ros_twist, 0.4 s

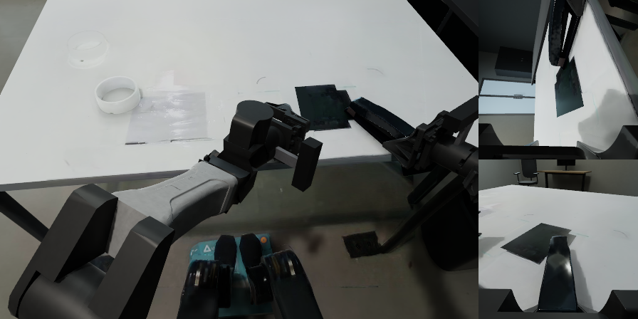R 571 -232 10, 73 63 -26, 65 -76 0, 34. L 568 19 52, 76 -59 -26, -32 1 -95, 50. Camera 100 67 521, 59 5 -80, 13 -99 3

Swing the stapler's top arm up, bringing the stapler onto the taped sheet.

right_twist: {linear: {x: -0.008, y: 0.121, z: -0.001}, angular: {x: 0.00, y: 0.02, z: 0.11}}
right_gripper: {position: 0.000}
left_twist: {linear: {x: 0.000, y: 0.000, z: 0.000}, angular: {x: 0.00, y: 0.00, z: 0.00}}
left_gripper: {position: 0.051}
